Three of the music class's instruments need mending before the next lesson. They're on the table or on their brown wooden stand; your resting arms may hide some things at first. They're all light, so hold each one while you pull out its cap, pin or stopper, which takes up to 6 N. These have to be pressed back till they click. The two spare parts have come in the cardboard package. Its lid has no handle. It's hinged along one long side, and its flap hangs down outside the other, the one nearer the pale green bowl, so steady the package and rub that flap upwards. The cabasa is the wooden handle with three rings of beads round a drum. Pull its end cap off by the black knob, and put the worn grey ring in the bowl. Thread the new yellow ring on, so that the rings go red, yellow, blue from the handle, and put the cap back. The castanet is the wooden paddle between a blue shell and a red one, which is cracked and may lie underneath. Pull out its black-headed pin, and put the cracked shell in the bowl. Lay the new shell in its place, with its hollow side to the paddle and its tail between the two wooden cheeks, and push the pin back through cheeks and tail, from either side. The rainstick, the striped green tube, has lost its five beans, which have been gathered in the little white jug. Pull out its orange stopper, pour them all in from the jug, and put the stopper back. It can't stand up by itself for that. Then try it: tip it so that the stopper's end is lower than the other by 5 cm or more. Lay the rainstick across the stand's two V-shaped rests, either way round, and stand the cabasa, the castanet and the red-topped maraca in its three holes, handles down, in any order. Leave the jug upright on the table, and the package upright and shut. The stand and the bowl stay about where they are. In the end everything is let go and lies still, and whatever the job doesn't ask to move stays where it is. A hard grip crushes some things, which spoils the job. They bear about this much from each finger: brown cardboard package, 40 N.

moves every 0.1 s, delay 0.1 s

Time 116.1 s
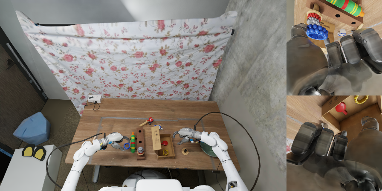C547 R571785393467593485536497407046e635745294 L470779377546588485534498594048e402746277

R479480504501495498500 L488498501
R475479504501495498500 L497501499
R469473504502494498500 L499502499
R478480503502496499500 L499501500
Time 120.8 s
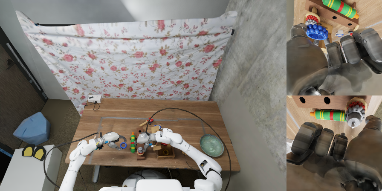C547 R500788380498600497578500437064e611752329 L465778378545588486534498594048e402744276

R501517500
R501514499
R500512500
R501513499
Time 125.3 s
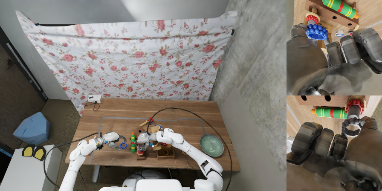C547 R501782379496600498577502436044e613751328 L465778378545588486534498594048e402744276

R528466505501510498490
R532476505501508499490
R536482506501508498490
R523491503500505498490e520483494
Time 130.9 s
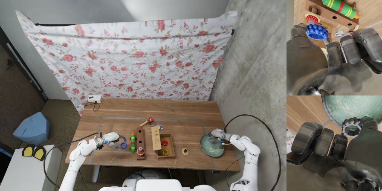C547 R651798400508600500511499401044e639737295 L465778378545588486534498594048e402744276

R508521501500504500490
R508528501500505499490
R508535499499506500490
R504526498499504500490
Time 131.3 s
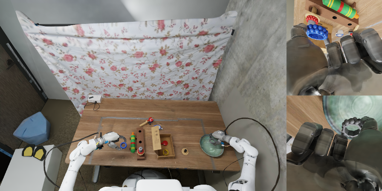C547 R655808401509600500504500400044e638740297 L465778378545588486534498594048e402744276

R501521498
R500518499
R500519498
R500514499
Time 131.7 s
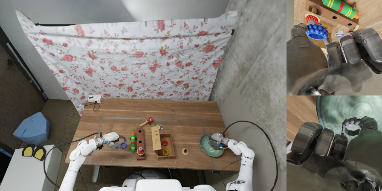C547 R656816401509600499502499400044e636742297 L465778378545588486534498594048e402744276

R500511499
R500510499
R500509499
R500508499
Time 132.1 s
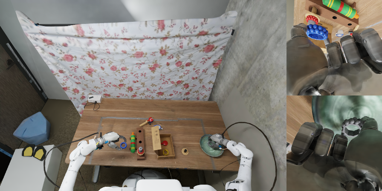C547 R656820401509600499502499400044e636743298 L465778378545588486534498594048e402744276

R500509499
R500508499
R500505499500501500520
R501502499500501500520
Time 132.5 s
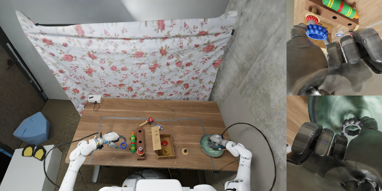C547 R656822401509600499501499400044e635743299 L465778378545588486534498594048e402744276

R501502498500500500517
R501502498
R501502498
hold
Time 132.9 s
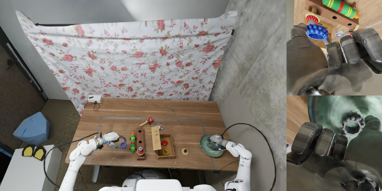C547 R656823401509600500501500400058e635744298 L465778378545588486534498594048e402744276

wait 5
R500486500
R500473500
R500464501
R500465500
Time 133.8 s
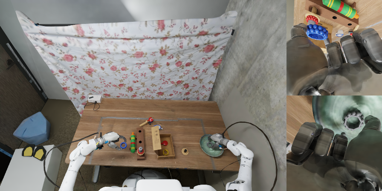C547 R656816401508600499501499400058e636743297 L465778378545588486534498594048e402744276

R486475497500496500500
R472484496500493500500
R471492495500492500500
R470495495500492500500
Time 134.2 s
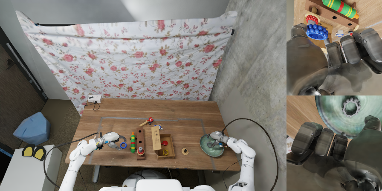C547 R649806400508600500507499400058e638741293 L465778378545588486534498594048e402744276

R467495494499492500500
R462494494500491500500
R475497496500494500500
R474498495500494501500
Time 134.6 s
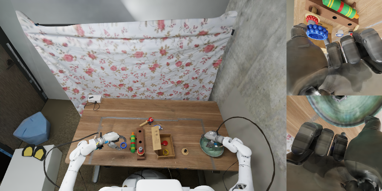C547 R637804398509600501518499402058e638742290 L465778378545588486534498594048e402744276

R468497495500493501500
R461496494500491500500
R474498495500494500500
R474499496500494501500
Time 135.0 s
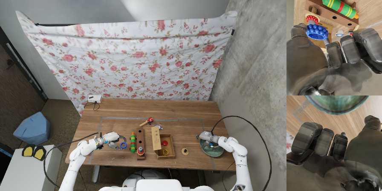C547 R626802396508600502527499404058e637743289 L465778378545588486534498594048e402744276

R468499495499492501500
R460498494500490500500
R473498497500494500500
R474498497500494500500
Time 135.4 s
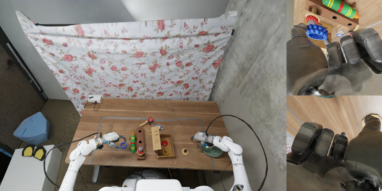C547 R614802394508600502537499407058e637744289 L465778378545588486534498594048e402744276

R468500495500492500500
R460498495501490501500
R473499497500494501500
R473500497500494501505e500499504
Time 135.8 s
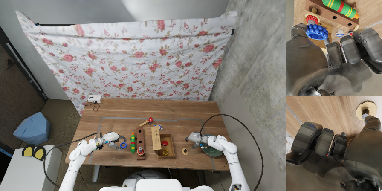C547 R602802392508600503546499411058e636744290 L465778378545588486534498594048e402744276

R468501497500492500505e500499506
R461501495500490500500
R474499497500494500500
R473500498501494501500
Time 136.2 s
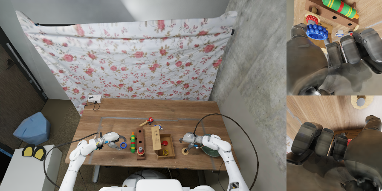C547 R591802390507600503555498416062e636745292 L465778378545588486534498594048e402744276

R467502497501493501500
R459503495500491501500
R473501497500493501500
R473501499500493501500
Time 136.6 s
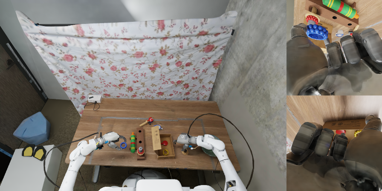C547 R579804388507600503562498422062e634747295 L465778378545588486534498594048e402744276

R468503498501492500500
R462504496501491500500
R472501497500494501500
R477500498500495501500
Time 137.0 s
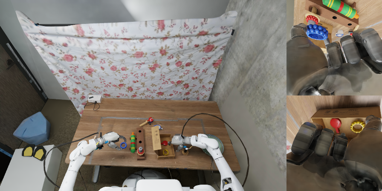C547 R568805387506600504570498428062e631750299 L465778378545588486534498594048e402744276

R479501499500495501500
R479502498500495501500
R483501499501496500500
R487501499
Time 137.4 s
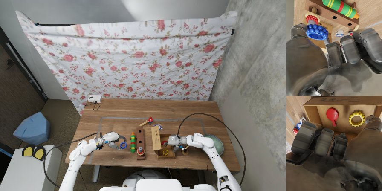C547 R561806386506600504574499433062e629751302 L465778378545588486534498594048e402744276

R488500499500498501500
R490500500500498501500
R491500500
R491500500500498500500
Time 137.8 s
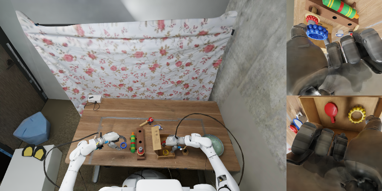C547 R557807386505600505576499435062e627753303 L465778378545588486534498594048e402744276

R490500499500497500500
R493499500
R496499501
R498499501
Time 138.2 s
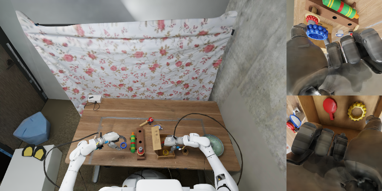C547 R555807385505600505577499437062e626753305 L465778378545588486534498594048e402744276

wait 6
R500509501
R500519501
R500524500
R499525498
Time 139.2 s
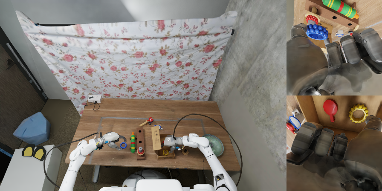C547 R555811386506600506577499437062e625755305 L465778378545588486534498594048e402744276

R499521498
R499518497
R499516498
R499515498
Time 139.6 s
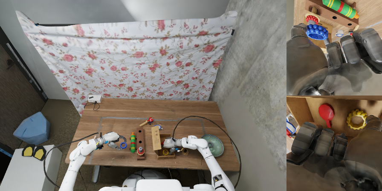C547 R555819387506600506577499437062e623757305 L465778378545588486534498594048e402744276

R499511498
R500509498
R500508498
R500509497
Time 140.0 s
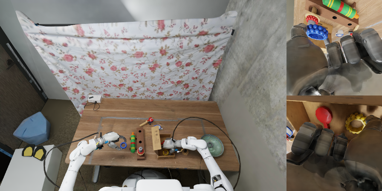C547 R555823387506600505577499437062e622758305 L465778378545588486534498594048e402744276

R499509497
R499507497
R499505498
R500504498
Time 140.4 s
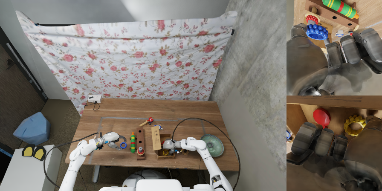C547 R555825386505600505577499437062e621759304 L465778378545588486534498594048e402744276

R500503498500500501460
R500502498500500501460
R500502498499500500460
R501502499499500500460
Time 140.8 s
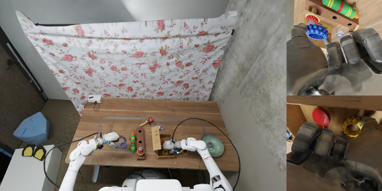C547 R555826386505600505577500437046e621759304 L465778378545588486534498594048e402744276

R501502499500500500460
R501502499
R501502499
hold
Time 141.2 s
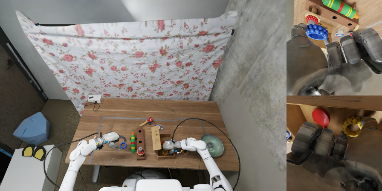C547 R555826386504600505577500437046e621759304 L465778378545588486534498594048e402744276

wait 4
R500487499
R500473499
R500462502
R501461505
R501460505
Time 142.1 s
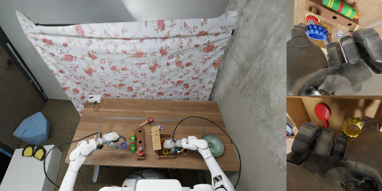C547 R555817384505600503577498437046e623757304 L465778378545588486534498594048e402744276

R500460505
R514464511
R528468516502501501490
R532461504
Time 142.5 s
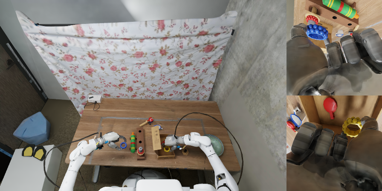C547 R557804386504600504578499437046e628751305 L465778378545588486534498594048e402744276

R525451488
R509447477
R498448475502500500490
R482449479
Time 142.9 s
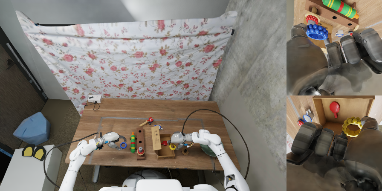C547 R565786381503600504576500435046e636741301 L465778378545588486534498594048e402744276

R474450485e510477502
R461455493e503484518
R454460500
R453471503
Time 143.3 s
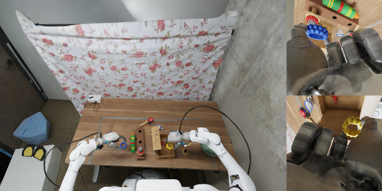C547 R554769376504600504575500434046e639735303 L465778378545588486534498594048e402744276

R457478505502498500490
R459483505
R471486503502498501490e493495523
R471491503502498501490e493495521
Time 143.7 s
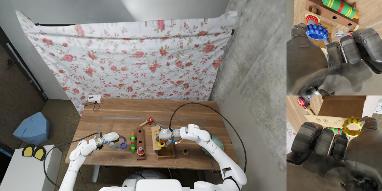C547 R539763378504600505576500435046e633737315 L465778378545588486534498594048e402744276

R468497506
R459498504
R470496501
R472500500e489498518
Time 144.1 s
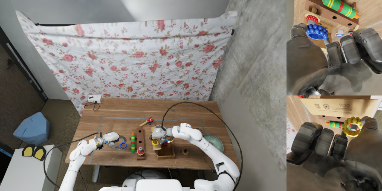C547 R527763380505600505576500435046e628739323 L465778378545588486534498594048e402744276

R469507503500499501490e487499519
R463510501
R473506501
R476510499
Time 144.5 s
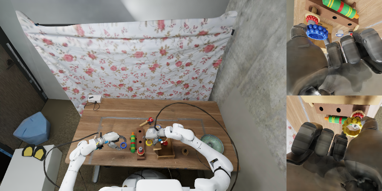C547 R516767381504600505576500435046e622740329 L465778378545588486534498594048e402744276

R476518500500499500490e487505510
R473521496e486505509
R480515497
R485512498
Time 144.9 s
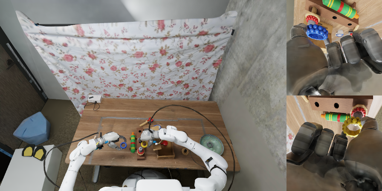C547 R508775380505600505577499436046e617743332 L465778378545588486534498594048e402744276

R488511499
R489511498
R491509497
R492507498
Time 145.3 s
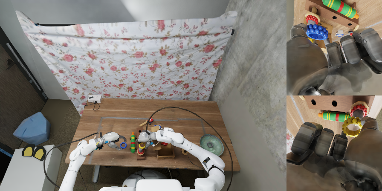C547 R504780380505600505577499436046e614746332 L465778378545588486534498594048e402744276

R493505498
R494504498
R494504499
R494504499
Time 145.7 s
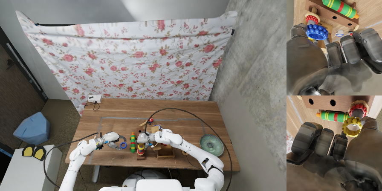C547 R502783380505600505577499436046e613747332 L465778378545588486534498594048e402744276

R494502499
R496500499
R497498500
R498497500
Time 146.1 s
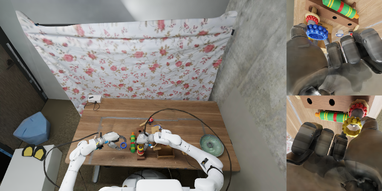C547 R501785380505600505577499436046e613748332 L465778378545588486534498594048e402744276

R498497500
R498497500
R498497500
R498497500
R499498500
R499498500
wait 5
R501503499500500497490
R501507499500500494490
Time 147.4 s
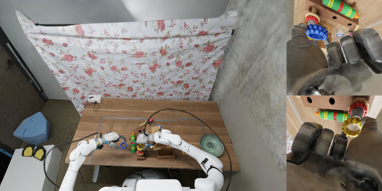C547 R501784380505600505577499436045e612748332 L465778378545588486534498594048e402744276

R500510498500499496490
R500511499
R501511500
R502512499
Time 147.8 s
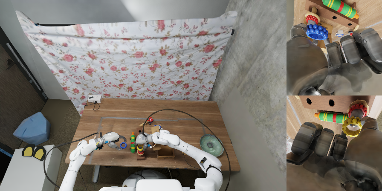C547 R500787380508599506578497437045e611748333 L465778378545588486534498594048e402744276

R502511498
R502511498
R502512499
R503509499
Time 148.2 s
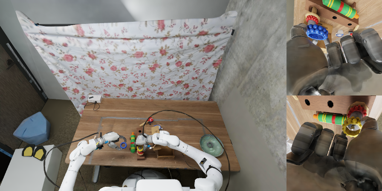C547 R500790380508599506578497437045e611749332 L465778378545588486534498594048e402744276

R503506499
R502504499
R502503499
R502503499
R502503499
R501503499
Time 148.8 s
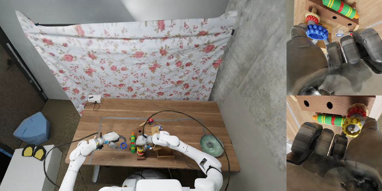C547 R501791379509599506577497437045e611749332 L465778378545588486534498594048e402744276

R501502500
hold
hold
hold
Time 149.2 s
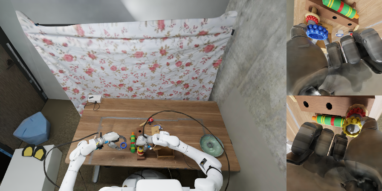C547 R501792379509599505577496437045e611749332 L465778378545588486534498594048e402744276

hold
R500505500
R500508500
R500510499
R500506499
R500506499
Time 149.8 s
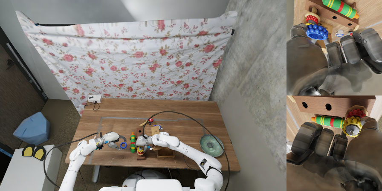C547 R501794379509599505577496437045e611750331 L465778378545588486534498594048e402744276

R500507500
R500509499
R500509499
R500505499
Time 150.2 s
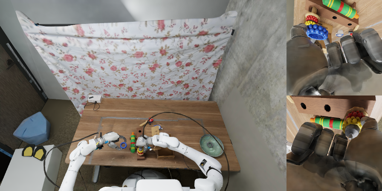C547 R501796379509599505577497437045e611750331 L465778378545588486534498594048e402744276

R500502499500500499520
R500500500500500500520
R500500500500500500518
hold
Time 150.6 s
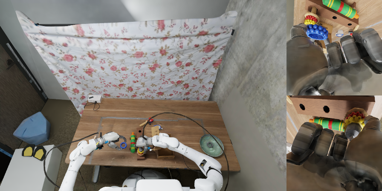C547 R501798379509599505577496437058e611751330 L465778378545588486534498594048e402744276

hold
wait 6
R499486499 L509505499501500501490
R498472499 L518509498502500502490
R503462501501501501500 L526508496
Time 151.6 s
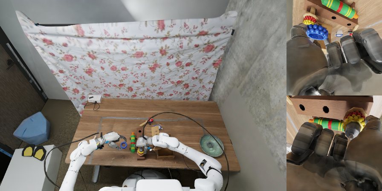C547 R502795379510599504577495437060e612750331 L467779378544589487533497594048e402745276

R510462503501502502500 L528506496
R519467504500503502500 L525504497
R525470505500504502500 L521502498
R528471505500505501500 L519501499501500500490
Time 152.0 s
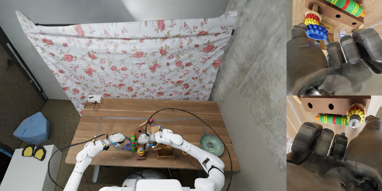C547 R506782379508600503576496435060e615746332 L476782377543589487533497594048e404748275

R519481504500503501500 L513500499
R519482503500503501495 L513500498
R523479501499504502495e522480491 L515502499
R529475504500505502500e526475489 L519502499
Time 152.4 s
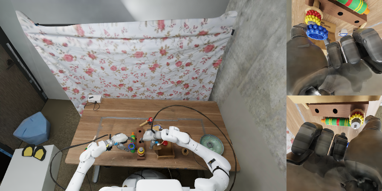C547 R514773379506600502573497431059e622741329 L481782377543589488533497594048e405749275

R521482505501503501500 L513500499
R522483505501503501500 L513500499
R526481502499504502500 L515501500501500501490
R532479504499506502500 L519501498
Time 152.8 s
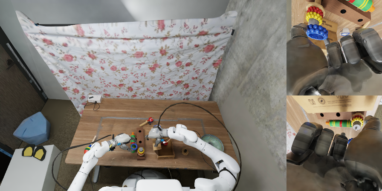C547 R523765380503600501569498428057e630734325 L486783377543590488533497594048e406751276

R522487504500504501500 L514500498
R524491503500504501500 L513500499
R530492501499504502500 L515501500
R539491504499506502500 L519500499
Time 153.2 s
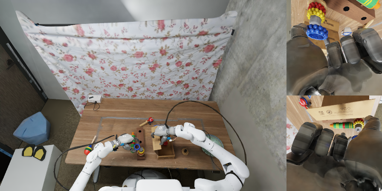C547 R533759381500600499565499424057e636727318 L491784377542590489533496594048e407752277

R527495504499505501500 L514500499
R528503504499505500493e508494478 L511503499
R531507502499505502493e508494472 L510506500
R538510503498506503500 L512508499
